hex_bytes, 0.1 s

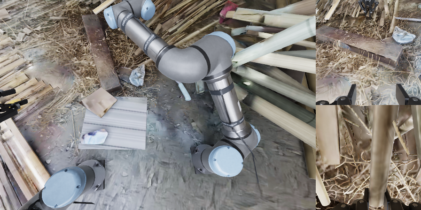R -154 645 713, -20 98 2, 58 13 -80, 23. L -496 481 197, 42 60 68, 78 14 -61, 60. Camera 765, 6 94 34, 100 -7 0

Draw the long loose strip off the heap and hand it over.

70A7F785B7F07E17F4FFF800800800800800800502
